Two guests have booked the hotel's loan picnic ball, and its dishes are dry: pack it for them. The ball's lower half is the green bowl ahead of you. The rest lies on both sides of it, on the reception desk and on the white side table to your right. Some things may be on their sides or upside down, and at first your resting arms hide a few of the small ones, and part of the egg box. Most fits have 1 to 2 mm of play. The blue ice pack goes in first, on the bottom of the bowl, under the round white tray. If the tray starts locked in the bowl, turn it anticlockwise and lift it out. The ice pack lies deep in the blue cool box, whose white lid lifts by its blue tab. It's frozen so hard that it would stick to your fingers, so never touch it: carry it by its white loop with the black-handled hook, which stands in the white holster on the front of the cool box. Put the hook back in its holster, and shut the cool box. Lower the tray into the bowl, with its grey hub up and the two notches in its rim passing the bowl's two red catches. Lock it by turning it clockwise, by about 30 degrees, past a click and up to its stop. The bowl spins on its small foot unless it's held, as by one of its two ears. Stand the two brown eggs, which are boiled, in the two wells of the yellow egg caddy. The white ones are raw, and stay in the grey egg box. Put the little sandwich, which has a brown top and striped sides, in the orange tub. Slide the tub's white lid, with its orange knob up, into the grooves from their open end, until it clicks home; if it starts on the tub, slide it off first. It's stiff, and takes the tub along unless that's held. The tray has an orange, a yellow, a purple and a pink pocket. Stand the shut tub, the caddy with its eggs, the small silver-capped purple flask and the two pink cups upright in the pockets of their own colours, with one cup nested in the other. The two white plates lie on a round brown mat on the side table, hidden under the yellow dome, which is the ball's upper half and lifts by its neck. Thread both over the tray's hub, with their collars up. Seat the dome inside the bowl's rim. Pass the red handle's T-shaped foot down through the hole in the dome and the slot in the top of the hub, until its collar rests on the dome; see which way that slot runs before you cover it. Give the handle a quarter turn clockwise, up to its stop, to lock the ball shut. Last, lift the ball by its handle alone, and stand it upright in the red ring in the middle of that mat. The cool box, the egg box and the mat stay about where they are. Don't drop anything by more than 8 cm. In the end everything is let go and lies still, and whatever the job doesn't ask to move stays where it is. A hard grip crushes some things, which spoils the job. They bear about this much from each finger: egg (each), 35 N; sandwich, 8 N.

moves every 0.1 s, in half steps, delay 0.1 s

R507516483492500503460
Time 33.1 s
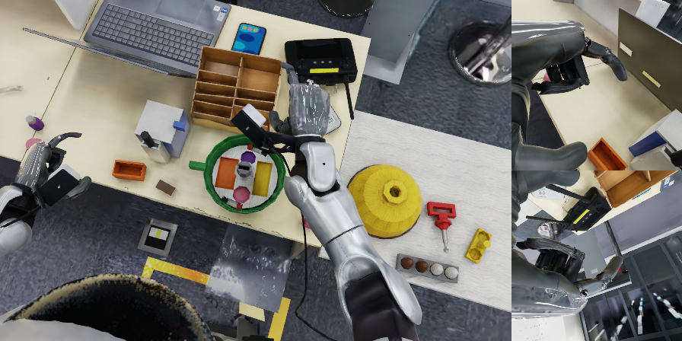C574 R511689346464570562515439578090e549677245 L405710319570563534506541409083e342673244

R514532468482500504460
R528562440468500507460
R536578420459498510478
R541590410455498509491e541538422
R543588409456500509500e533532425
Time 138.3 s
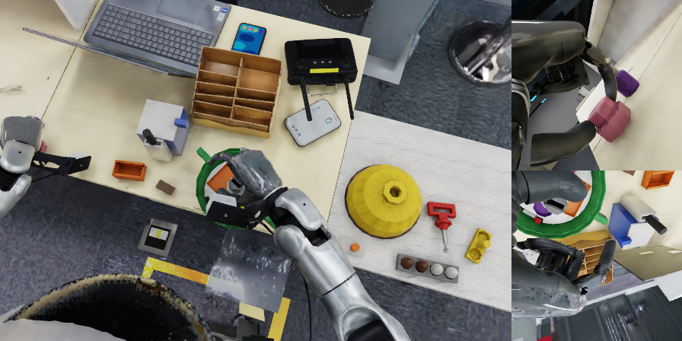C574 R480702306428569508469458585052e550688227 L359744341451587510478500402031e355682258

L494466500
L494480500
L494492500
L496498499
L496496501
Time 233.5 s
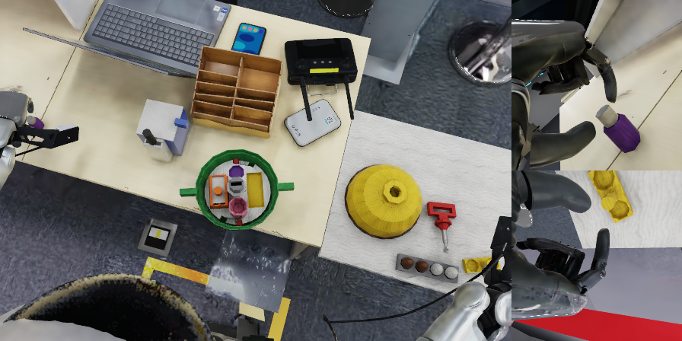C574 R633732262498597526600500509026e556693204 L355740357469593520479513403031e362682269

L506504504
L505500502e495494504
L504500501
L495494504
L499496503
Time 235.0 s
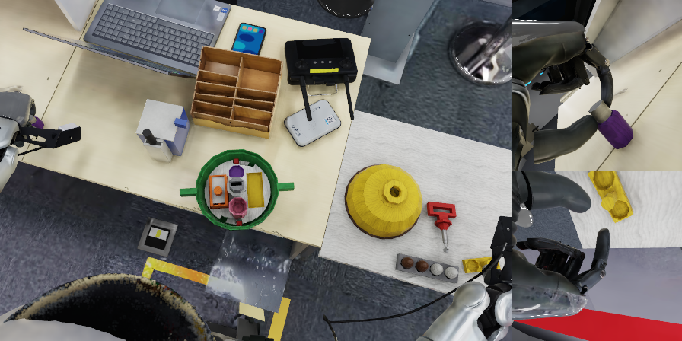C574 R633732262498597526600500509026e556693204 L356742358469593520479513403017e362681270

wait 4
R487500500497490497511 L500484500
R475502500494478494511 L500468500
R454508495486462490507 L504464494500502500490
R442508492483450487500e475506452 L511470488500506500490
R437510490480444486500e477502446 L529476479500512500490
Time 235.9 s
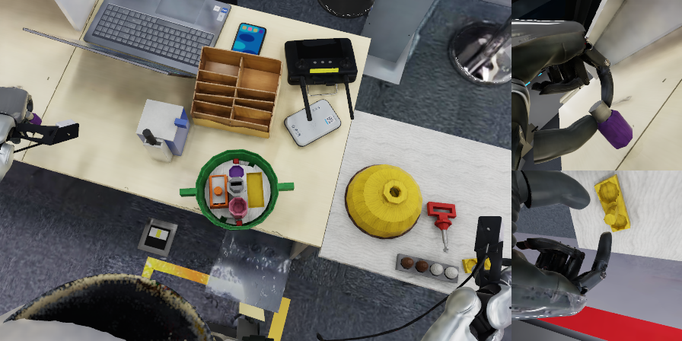C574 R626732263499598520595495530035e555693198 L357736358470593520478514404017e359681267

R432512492480446486500 L541480471500516500490
R433510491480444484500 L566476458500522500490
R437510490480444484500 L584468448498528501490
R439510489480444484500 L592466443498532501490
R437508490480444484500 L592468441498532501490
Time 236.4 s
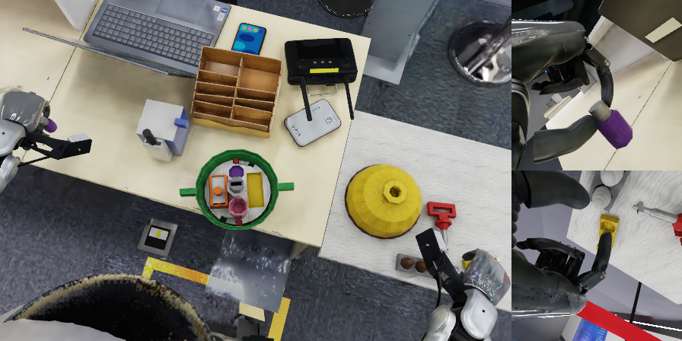C574 R609733263506600505567492574035e555692185 L374728349475593526460515410017e353680259

R440508491480446484500 L590466443498532501490
R440508491481446483500e557468457 L591464445500532500490e480484490
R455506492485456488500e558468467 L594464446500532500490
R473504490488468489500 L590462448500532500490
R488502496494484494500 L595462450500532500490
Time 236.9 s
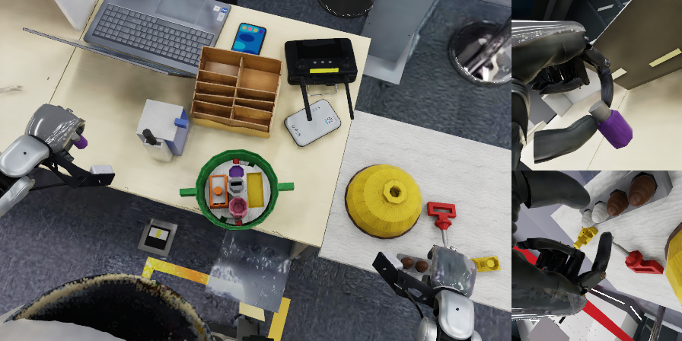C574 R594735262519598496526499597035e564686175 L400718334484593532433514427017e349678256

R497502497497494497500 L598462453500532500490
Re520490495 L606466463501534497490
Re520488495 L611472472501534496490
R502502495 L615480484501534496490
R501502496 L620486492502534495490
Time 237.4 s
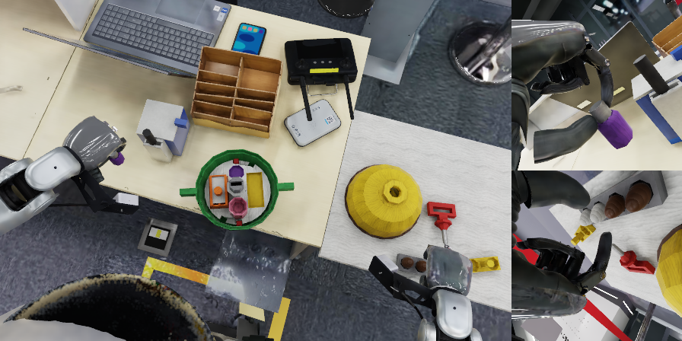C574 R593735262520598495523500597035e568684174 L426713323494594534414512450017e355680262

L623492500502532495490
L623492502502532495490e568504569
L625492501502532495490e572496574
Re516492499 L618486512505532496490
Re516492499 L623488506503534497490
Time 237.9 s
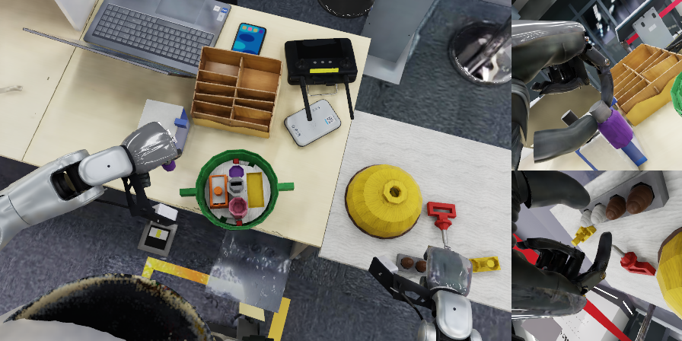C574 R593735262520598495524500597035e568684174 L455714321505594534403513478017e372682276

L627492501501534496490
L626492499501534496490e598478557
L624492497501532496490e601470554
L596482507503524497490
L572486500503518497490
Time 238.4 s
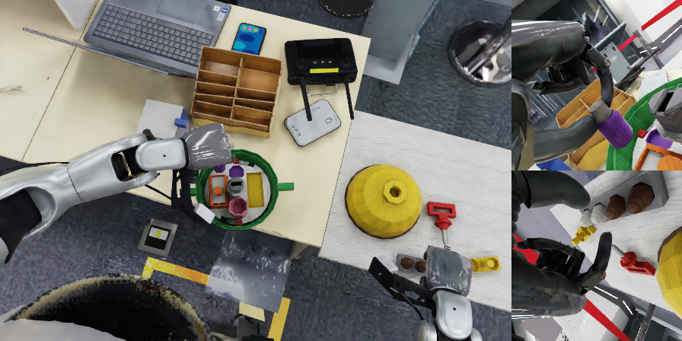C574 R593735261520598495523500597035e570683173 L483715321515594530401515505017e392679287

L540492499501510497490
L516494499
L506496498
L504498499
L504498499
L504498499
hold
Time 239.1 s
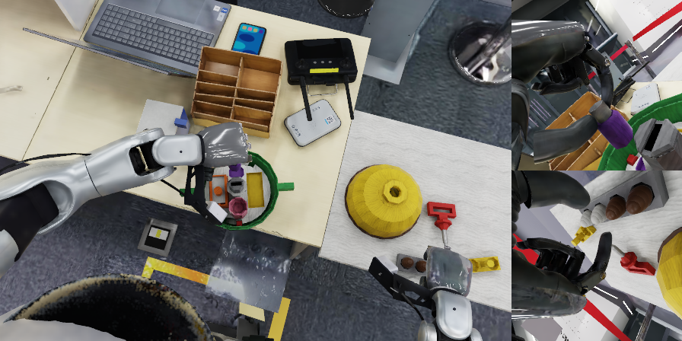C574 R593735261520598495523500597035e570683173 L487714320518594530402516509017e399678289

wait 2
L499514498500498500490
L499528498498496501490
L500542494
L500546494498496501490
L500542494498496501490e508502497
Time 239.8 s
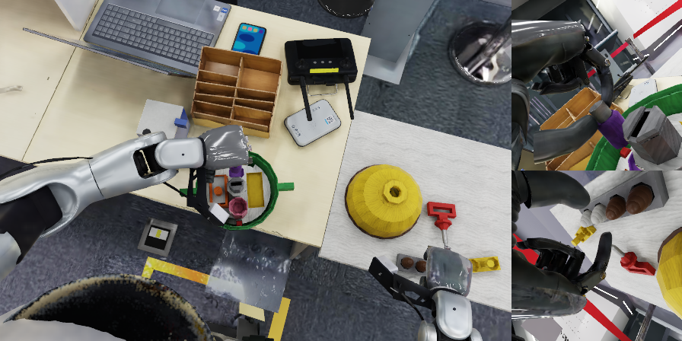C574 R593735261520598495523500597035e570683173 L488719321517594530401516507017e400679288

L500534494496496501490e508500499
L501520502
L503518501
L501520497
L499522498
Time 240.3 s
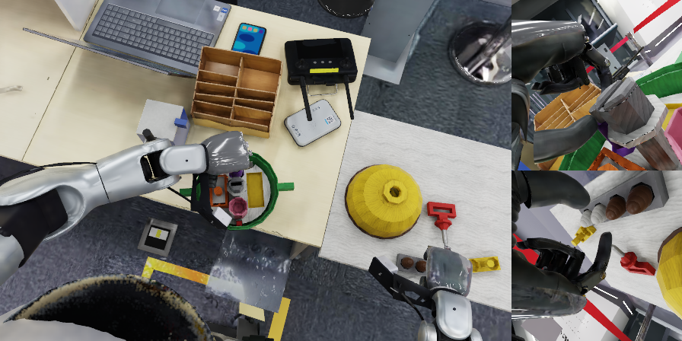C574 R593735261520598495523500597035e570683173 L488726320516594529401515505017e402680287

L499514496
L499506496
L501504496
L501504496
L501504496
L499502496
L499502498
hold
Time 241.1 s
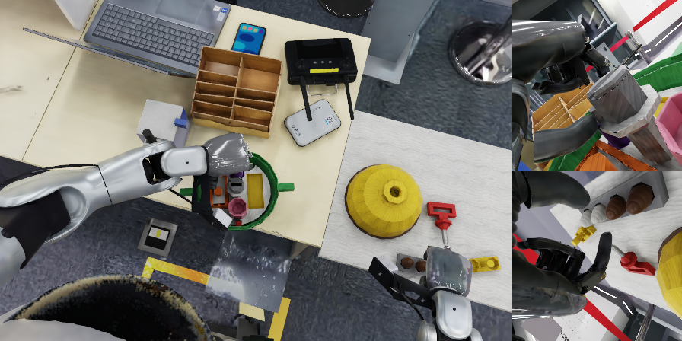C574 R593735261520598495523500597035e570683173 L488728320516594529401515505017e402680286

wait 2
R500500500500500500496 L500500500501500502514
L499500498501500502514
L499496498500500500511
L500492500
L497472503
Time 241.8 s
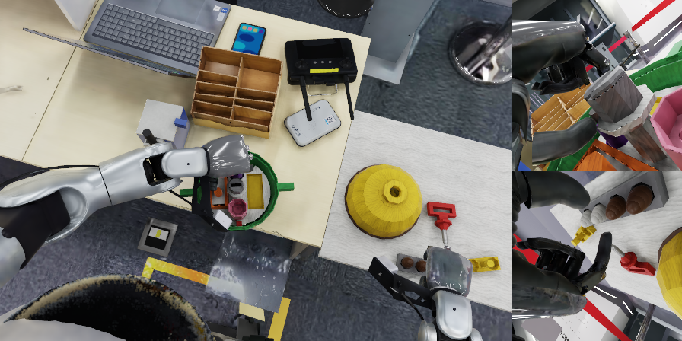C574 R593735261520598495523500597035e570683173 L488728319516594529401515505022e402680286

L498452505
L497440510
L493442509501498497500
L474454509496492495500
L456468509492486494500
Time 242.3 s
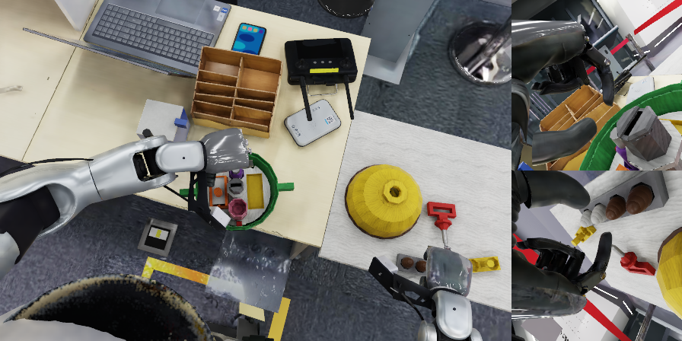C574 R593735261520598495523500597035e570683173 L486716319517595527401517503022e395679287

L421476504485476493500
L396476500477470489500
L374478501473466488500
L368480499473464488500
L368482497473464488500
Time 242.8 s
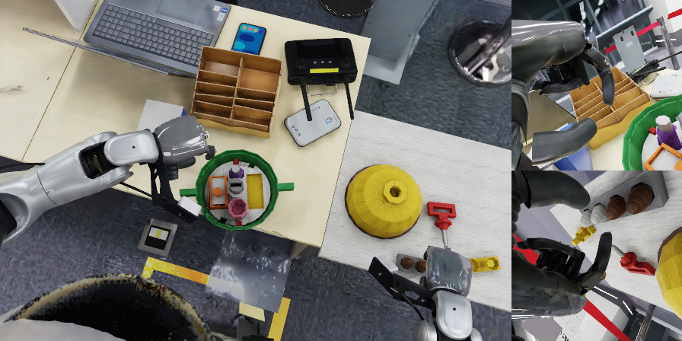C574 R593735261520598495523500597035e570683173 L463707319524596513407527474023e374679281

L366482493471464489500
L369482494471464489500
Re509496501 L371482494471466491500
Re509494501 L398488493478474493500
L423494493486482496500
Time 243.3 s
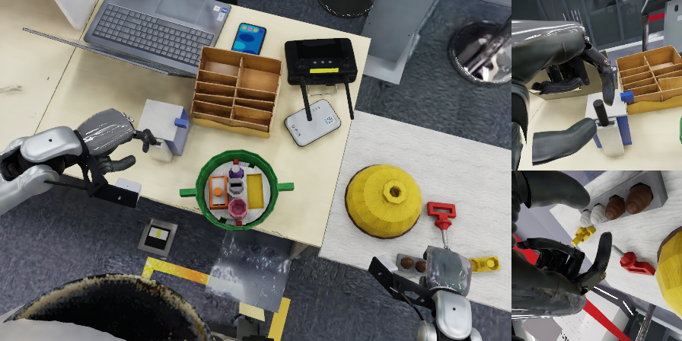C574 R593735261520598495523500597035e571682173 L434700319535594498424528442023e353675269

L462500494492490501500
L485502499
hold
hold
hold
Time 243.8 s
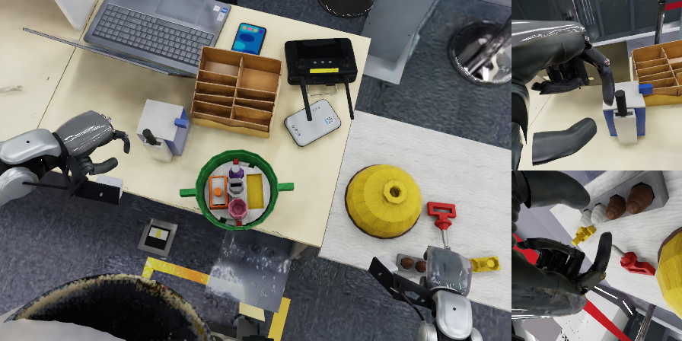C574 R593735261520598495523500597035e571682174 L429700318535593496426525437023e347671265

R505514507
R509528514
R510532516
R508532512
R506530506
R506526504
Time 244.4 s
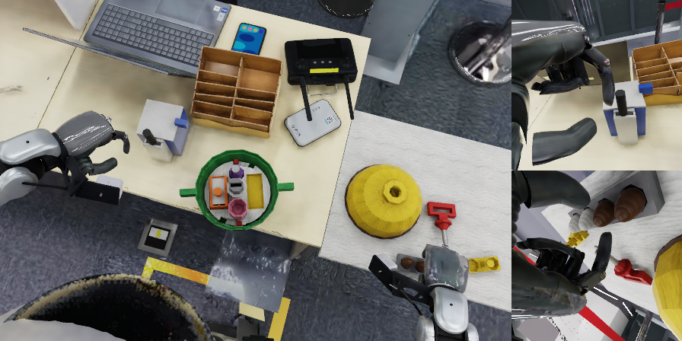C574 R595743263520598495523500597035e571684178 L429700318535594496426525437023e347671265

R501514504
R499502503e508496504
R499498503e509496501
R503496503
R501498504
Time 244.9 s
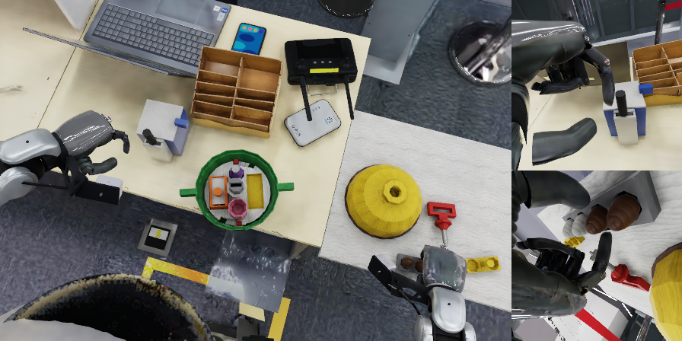C574 R596745263520598495523500597035e571684179 L429700318535594496426525437023e347671265

R499498504
hold
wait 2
R500500500500498500495
R500500500500498500495
R502500499500500500489
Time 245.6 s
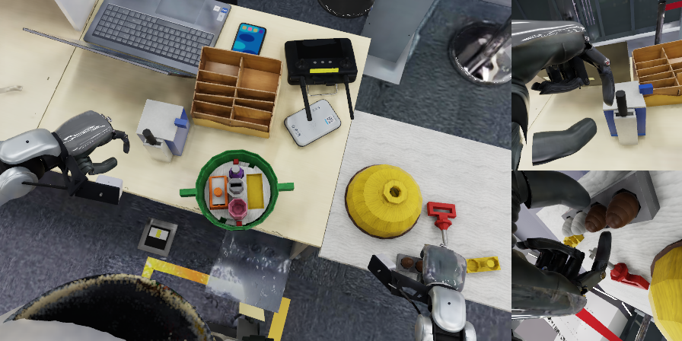C574 R596745264520598495523500597032e571684179 L429700318535594496426525437023e347671265

R500500500500500500489
R500500500500500500489
R500500500500500500491
R500500500500500500495
R500500500500500500495
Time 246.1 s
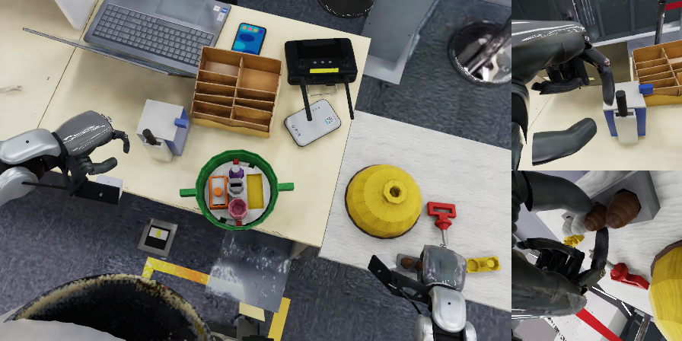C574 R596745264520598495523500597021e572684179 L429700318535594496426525437023e347671265

R500500500500500500495
R500500500500500500505
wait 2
R500480500
R500460500
R515432499
R525414498
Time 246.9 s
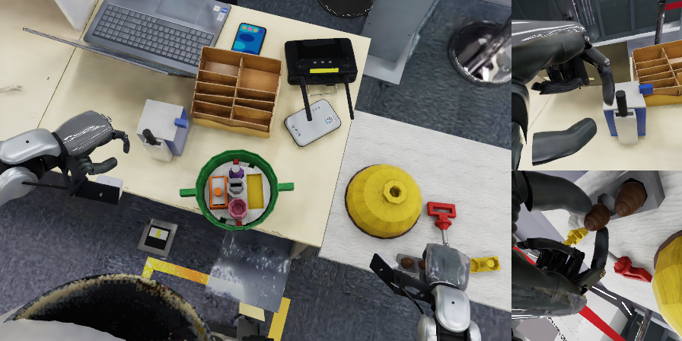C574 R596737264519598495523501597021e574682178 L429700318535594496426525437023e347671265

R568436500501496497500
R601470499
R623488500499498498500
R622490504
R623494506499498498500
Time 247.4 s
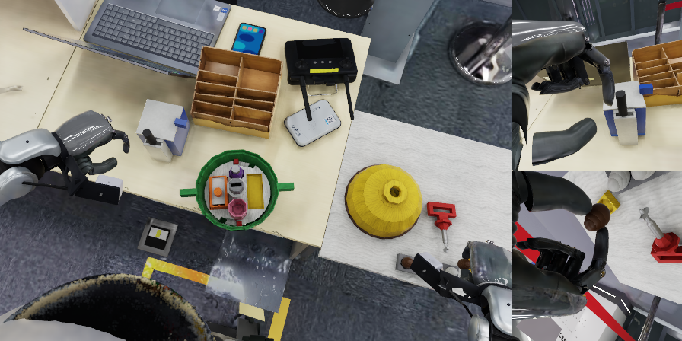C574 R619730264519598495520501598021e584675182 L429700318535594496426525437023e347671265

R623496506
R591524507501498497500
R558548508
R522556507
R505546509
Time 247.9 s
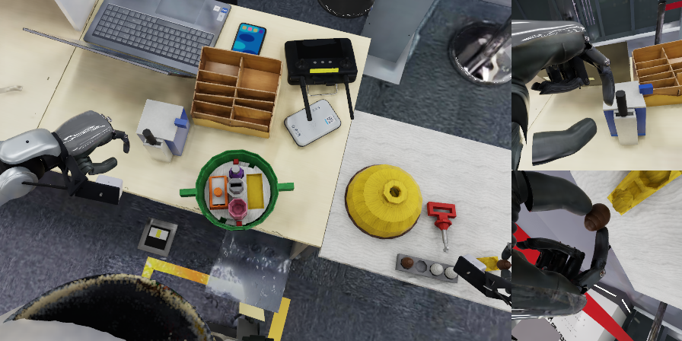C574 R638737263521598496518501598021e590673195 L429700318535594496426525437023e347671265

R496526508
R496508506
hold
hold
hold
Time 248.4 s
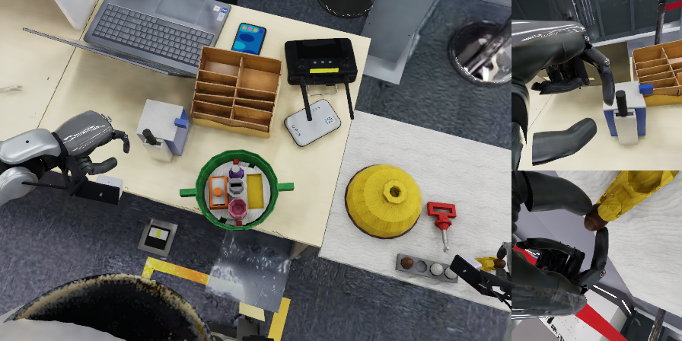C574 R638741264520598496518500598021e589674202 L429700318535594496426525437023e347671265

R499506503
R497512503500502500500
R497516503
R499518503
R499516503
R499514503
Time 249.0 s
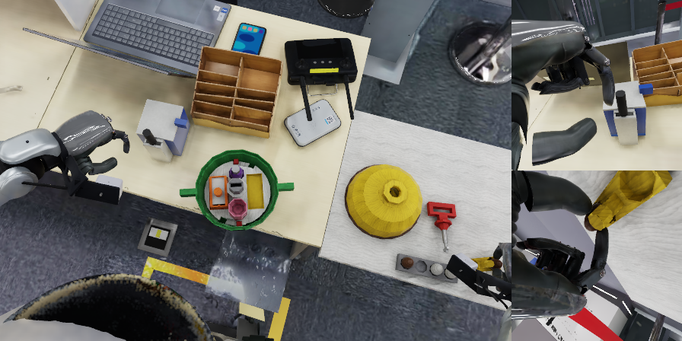C574 R638745265521598496519500598021e588674205 L429700318535594496426525437023e347671265

R499508503
hold
hold
hold
hold
R500500500500500500514
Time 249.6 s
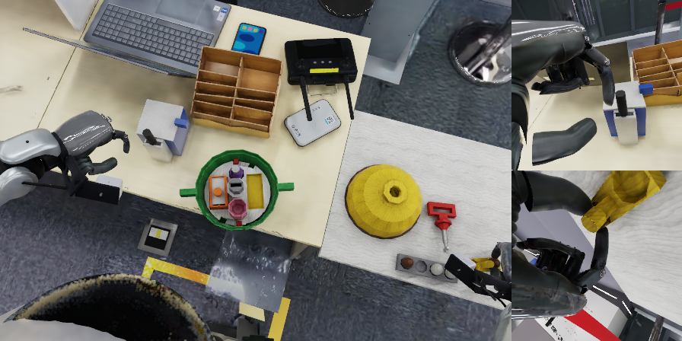C574 R638746265520598496519500598021e588674208 L429700318535594496426525437023e347671265

R500498500500500500514
R500496500500500500507
R499496498
R501478497
R501462497
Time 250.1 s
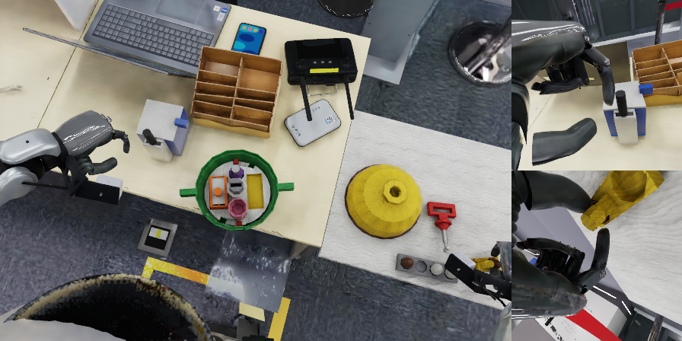C574 R637744266520598496519500598026e588674203 L429700318535594496426525437023e347671265

R481446494498494494512
R457438492499490490512
R423464484498488488507e503484406
R399492484496488489500e494488422
R386506482494486489500
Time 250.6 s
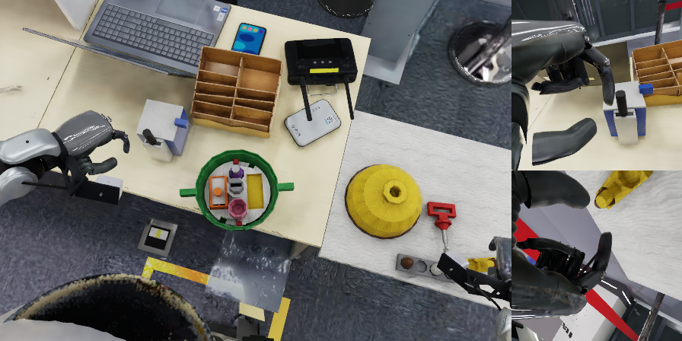C574 R627733266527596498514498599035e588673187 L429700318535594496426525437023e347671265

R386504489499486490500
R384508489497486491500
R384508489497488491500
R387508492499488492500
R389512492499488492500
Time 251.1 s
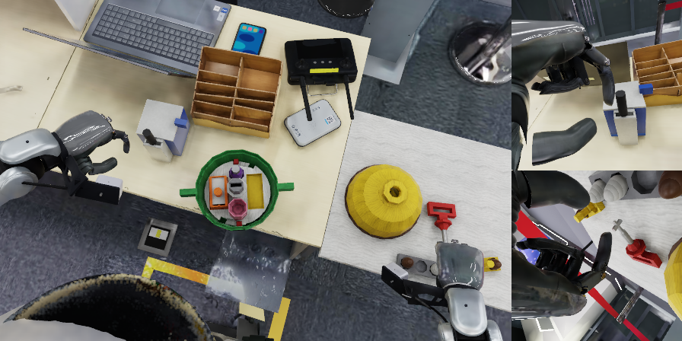C574 R599734264538593499503500600035e583675176 L429700318535594496426525437023e347671265

R415512493500492494500
R439510496499494496500e505498502
R472506497e515492507
R496496501
R503496501
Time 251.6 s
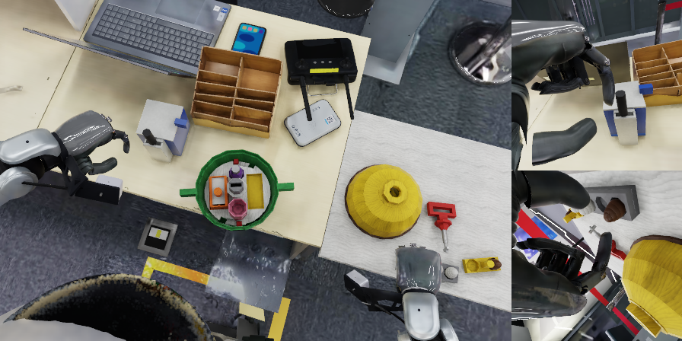C574 R583736263542591501497501600035e581676175 L429700318535594496426525437023e347671265

hold
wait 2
R507512508
R512524517
R514532516
R515532514e510502528
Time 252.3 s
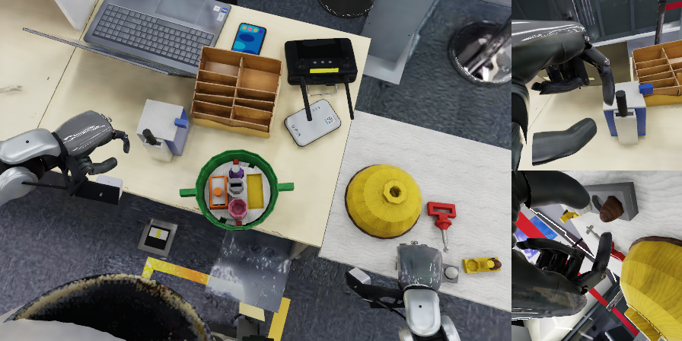C574 R585739264542591501497501600035e581677177 L429700318535594496426525437023e347671265

R513530508e515498525
R518522504
R509512501
R500506500
R498502501
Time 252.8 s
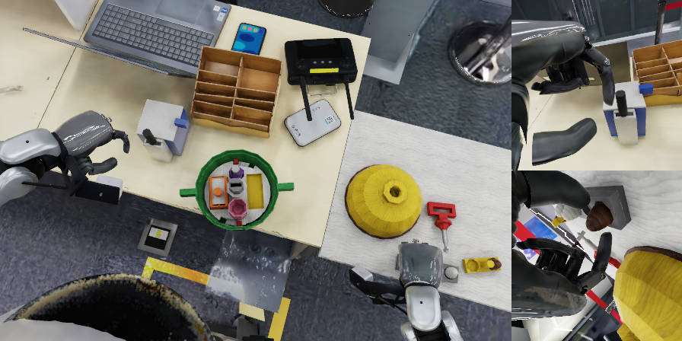C574 R588745266542591501497500600035e582678181 L429700318535594496426525437023e347671265

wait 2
R500500500500500500495
R500500500500500500495
R500500500500500500489
R500500500500500500489
R500500500500500500489
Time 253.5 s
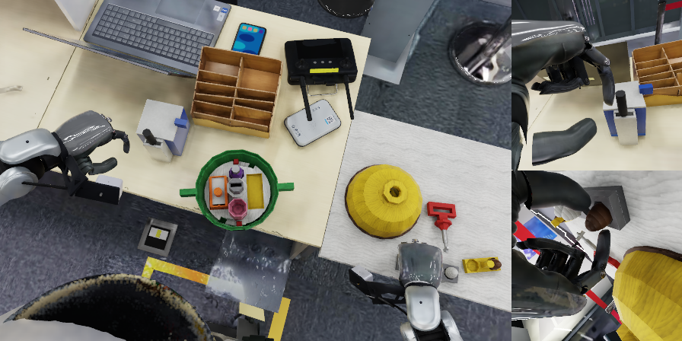C574 R588745266542591501497500600027e582678182 L429700318535594496426525437023e347671265

R500500500500500500489
R500500500500500500491
R500500500500500500491
R500500500500500500495
R500500500500500500495
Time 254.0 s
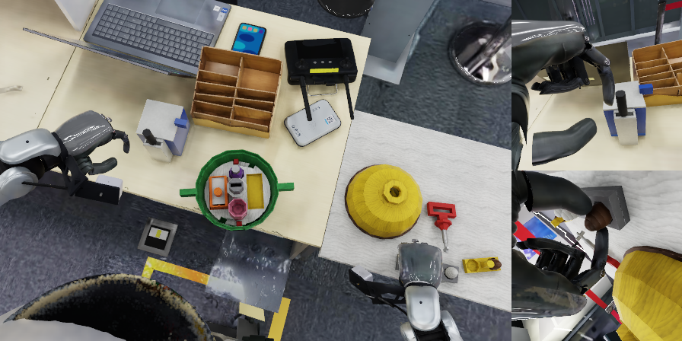C574 R588745266542591501497500600021e582678181 L429700318535594496426525437023e347671265

R500500500500500500495
R500500500500500500505
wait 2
R500484500
R500466500
R515460499
R527464497
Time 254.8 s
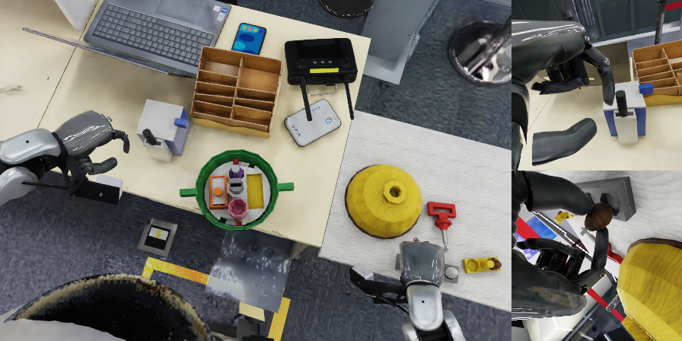C574 R588741266542591501497500600021e584676181 L429700318535594496426525437023e347671265

R553462494500498500500
R576458493500496500500e550448498
R606462493499496496500e553444505
R623470494499494496500
R621488496
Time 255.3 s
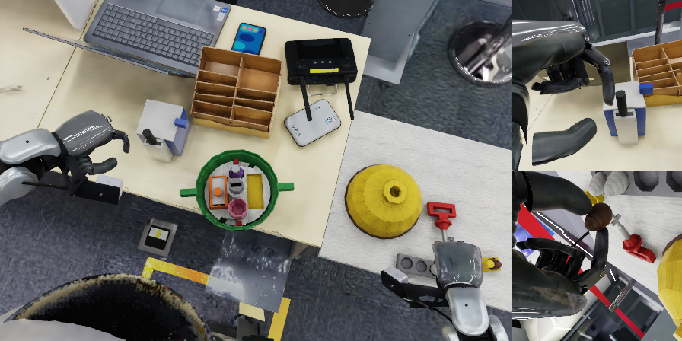C574 R608731265540591503493500600021e592667181 L429700318535594496426525437023e347671265

R613506495499498496500
R582522497
R558530501
R525542504
R506544506
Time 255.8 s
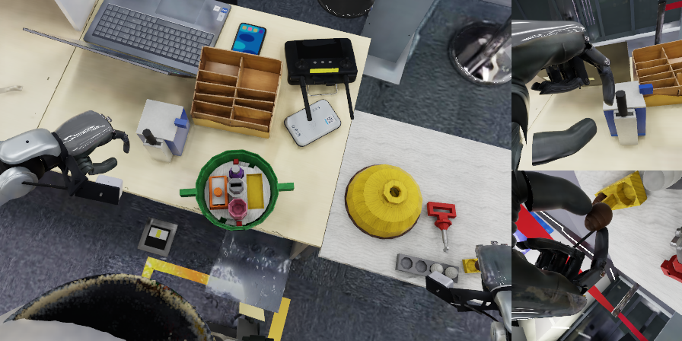C574 R627737263543590502492501600021e594667187 L429700318535594496426525437023e347671265

R498528505
R497508503
hold
hold
hold
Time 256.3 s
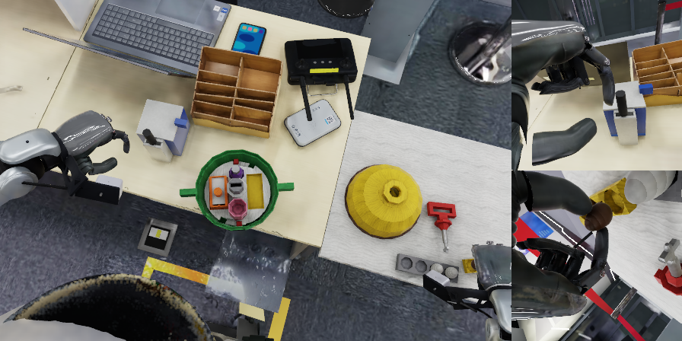C574 R626741264542591503492501600021e592671191 L429700318535594496426525437023e347671265

hold
R502508499
R504514499
R500516500
R499516503
R499516503
R499514503
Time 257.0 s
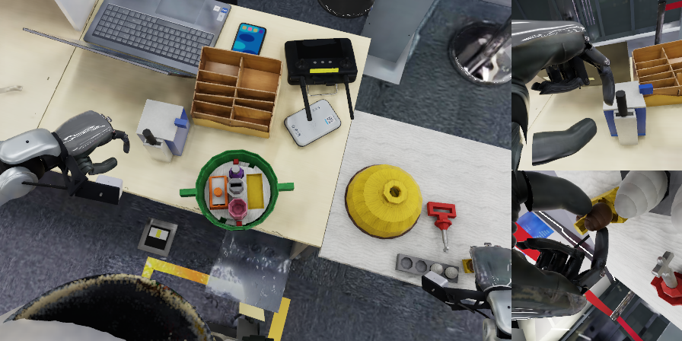C574 R627744263542591502492501600021e591672193 L429700318535594496426525437023e347671265

R499508503
hold
hold
hold
hold
R500500500502500499514
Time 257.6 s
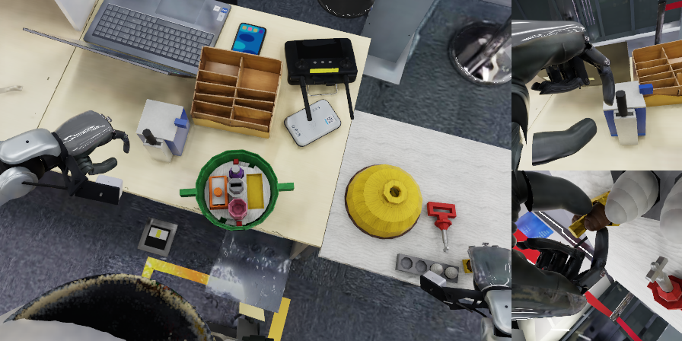C574 R627746264542591503492501600021e590673194 L429700318535594496426525437023e347671265

R500498500500500500514
R500498500500500500507
R498494501
R499476498
R502458499
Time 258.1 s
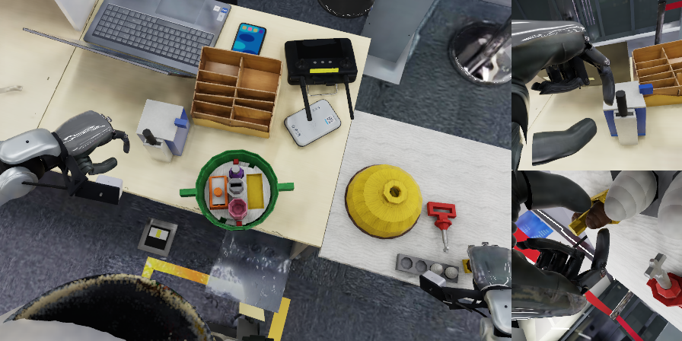C574 R626744264542591503492500600026e591672192 L429700318535594496426525437023e347671265

R508448493505514513505
R511446490510528528505
R514464485510534535500
R512482485511536537500
R510494486511538538500
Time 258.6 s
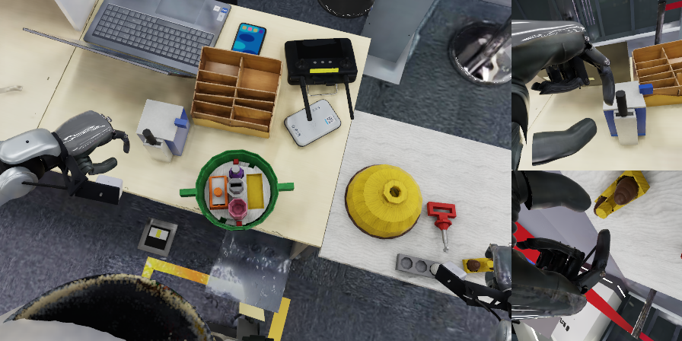C574 R629733262519598504517493598028e593668186 L429700318535594496426525437023e347671265

R508496487514538540500
R508500487513538538500
R508502487511538538500
R508502487511538538500
R508500487511538538500
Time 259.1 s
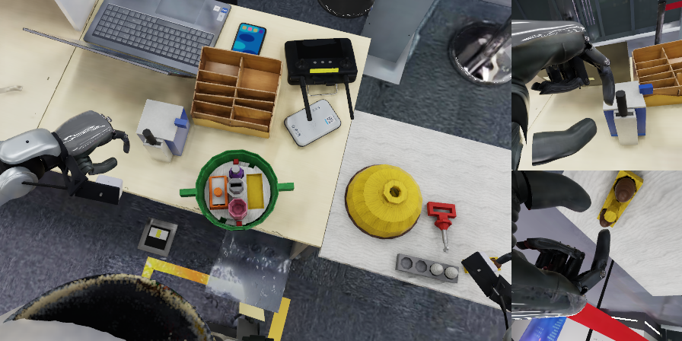C574 R631732260487598515552494585028e590671183 L429700318535594496426525437023e347671265

R503502490509528531500
R501502496507518521500
R499502498503510509500
hold
hold
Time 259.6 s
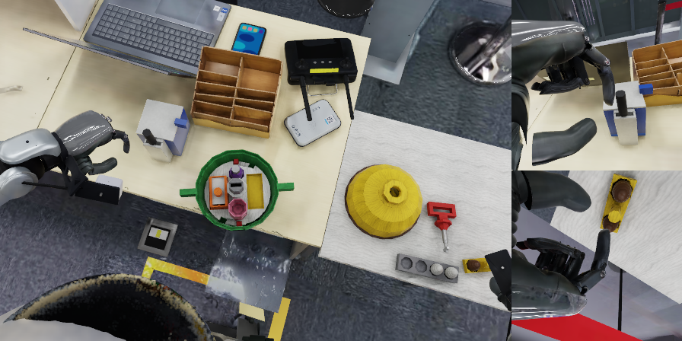C574 R632732259474594522565500576028e588673183 L429700318535594496426525437023e347671265

hold
hold
R505512513
R508526525
R507528532
R503528528
